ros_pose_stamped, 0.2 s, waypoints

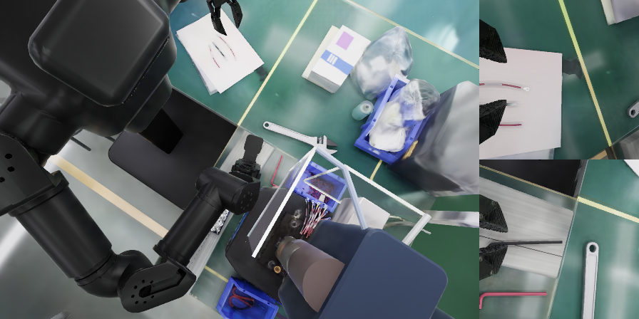R 294 52 87, -10 36 -93, 96 28 1, 17. L -34 430 122, 41 -14 -90, -34 -94 0, 49. Camera 343 -85 1038, -9 14 -99, 84 55 0
right_pose: {position: {x: 0.2940, y: 0.0517, z: 0.0867}, orientation: {x: -0.589, y: -0.786, z: -0.115, w: 0.148}}
right_gripper: {position: 0.0169}
left_pose: {position: {x: -0.0340, y: 0.4303, z: 0.1224}, orientation: {x: 0.961, y: -0.167, z: 0.218, w: 0.037}}
left_gripper: {position: 0.0493}

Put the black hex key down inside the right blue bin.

right_pose: {position: {x: 0.2968, y: 0.0759, z: 0.0686}, orientation: {x: -0.579, y: -0.785, z: -0.131, w: 0.177}}
right_gripper: {position: 0.0180}
left_pose: {position: {x: -0.0343, y: 0.4304, z: 0.1223}, orientation: {x: 0.961, y: -0.167, z: 0.219, w: 0.038}}
left_gripper: {position: 0.0504}
